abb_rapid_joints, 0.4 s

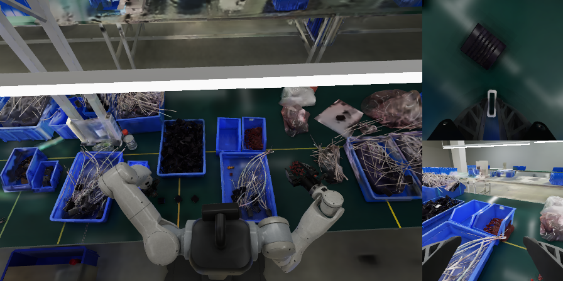R joints -97 -73 149 -119 -1 40 82, 359 -401 275, 88 37 -28, 39 -92 1, 82. L joints 148 54 -86 -95 -9 -18 -16, 355 375 13, 0 -1 -100, -67 74 0, 9. Camera -157 36 1321, 56 -2 -83, -4 -100 -1
T_ROB_R: MoveAbsJ [-97.1,-73.1,149.5,-118.9,-0.5,39.9,82.3], vmax, fine, tool0;
T_ROB_R: g_MoveTo 82.4;
T_ROB_L: MoveAbsJ [147.8,54.3,-85.8,-95.1,-8.6,-18.0,-16.3], vmax, fine, tool0;
T_ROB_L: g_MoveTo 9.4;

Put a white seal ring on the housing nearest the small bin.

T_ROB_L: MoveAbsJ [143.9,54.6,-84.5,-97.4,-9.1,-18.6,-17.9], vmax, fine, tool0;
T_ROB_L: g_MoveTo 0.0;
